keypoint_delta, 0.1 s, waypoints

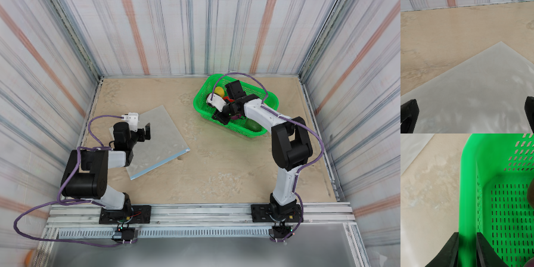R 64 855 576, -53 80 28, 46 0 89, 16. L -288 879 548, 7 46 89, 100 1 -8, 96. Camera 956, 0 87 49, 100 0 0

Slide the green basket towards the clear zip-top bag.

R441503512516502525505502495 L500500500
